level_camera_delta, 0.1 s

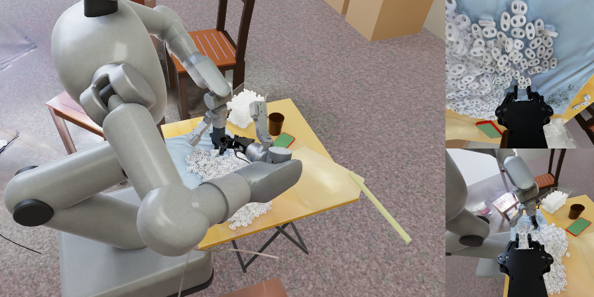R 32 791 811, -41 41 81, 90 29 32, 22. L -13 1040 1004, 0 100 -1, -62 1 79, 23. Camera 1052, 0 72 70, 100 0 0

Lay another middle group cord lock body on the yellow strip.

R500500500500500500501 L499499501500500500513
